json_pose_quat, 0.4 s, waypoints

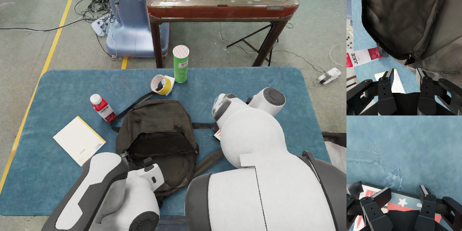R 499 -327 20, 1 1 -100, -50 -87 -1, 50. L 348 150 137, 55 33 -76, -71 -28 -64, 40. Camera 222 -31 861, 39 1 -92, -2 -100 -2
{"right": {"position": [0.499, -0.327, 0.020], "rotation": [0.007, -0.966, 0.259, -0.001], "gripper": 0.050}, "left": {"position": [0.348, 0.150, 0.137], "rotation": [0.309, -0.787, 0.512, -0.152], "gripper": 0.040}}

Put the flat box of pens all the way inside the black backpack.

{"right": {"position": [0.481, -0.321, 0.020], "rotation": [0.000, -0.964, 0.267, 0.000]}, "left": {"position": [0.347, 0.150, 0.138], "rotation": [0.308, -0.788, 0.511, -0.152]}}
